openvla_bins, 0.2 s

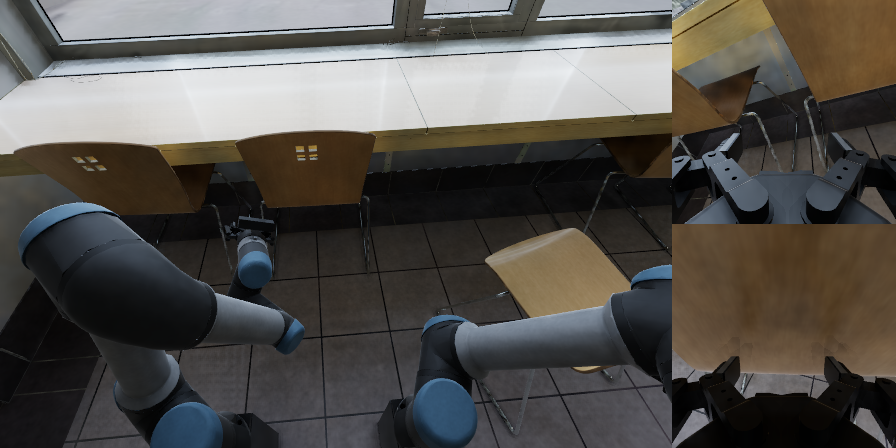R 790 333 744, -31 -29 91, 93 -30 23, 85. L -273 10 967, -31 -35 89, 92 13 37, 85. Camera 600, -2 -65 -76

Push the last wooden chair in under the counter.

123 119 136 128 128 128 255 128 128 128 128 128 128 255
